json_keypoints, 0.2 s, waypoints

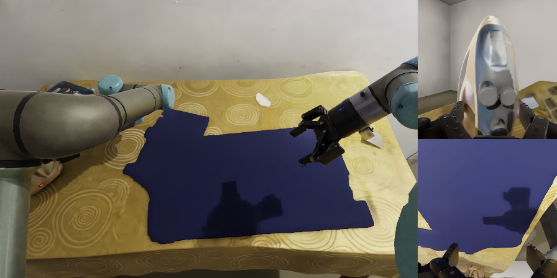R 470 -153 177, -6 71 -71, -100 -8 1, 88. L 526 598 106, -51 86 0, 86 51 0, 75. Camera 15 10 775, 63 8 -77, 4 -100 -7
{"right": {"points": [478.2, -237.3, 262.2, 524.1, -148.3, 177.0, 416.9, -157.2, 177.9]}, "left": {"points": [586.9, 495.1, 105.4, 566.2, 622.4, 105.7, 484.8, 573.9, 105.7]}}

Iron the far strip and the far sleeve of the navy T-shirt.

{"right": {"points": [477.2, -236.9, 262.7, 524.0, -148.8, 177.1, 417.0, -156.5, 177.9]}, "left": {"points": [609.9, 453.4, 109.2, 590.0, 580.9, 109.5, 508.4, 533.0, 109.3]}}
